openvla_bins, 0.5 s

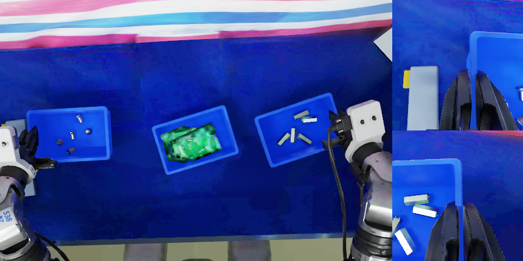R 255 -30 799, -28 -65 70, 94 -32 8, 3. L -303 1 802, 3 -71 71, 99 -6 -10, 3. Camera 877, 0 3 -100

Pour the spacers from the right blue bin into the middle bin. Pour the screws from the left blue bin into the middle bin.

126 124 122 130 135 121 0 128 128 128 128 128 128 0
